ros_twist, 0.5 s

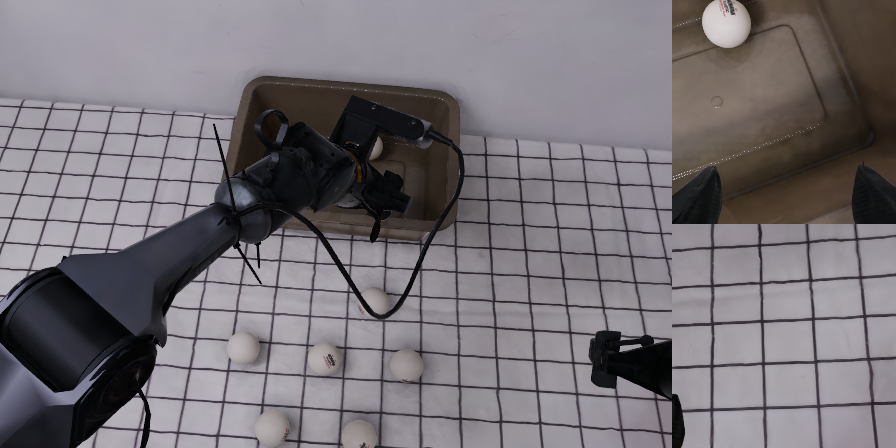R 274 -292 144, 49 1 -87, 1 -100 -1, 100. L 459 22 128, 49 -21 -85, -35 -94 3, 56. Camera 2 8 815, 50 5 -86, 11 -99 0

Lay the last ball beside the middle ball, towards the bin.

right_twist: {linear: {x: 0.000, y: 0.000, z: 0.000}, angular: {x: 0.00, y: 0.00, z: 0.00}}
right_gripper: {position: 0.100}
left_twist: {linear: {x: 0.143, y: 0.015, z: -0.106}, angular: {x: -0.06, y: -0.21, z: 0.07}}
left_gripper: {position: 0.056}
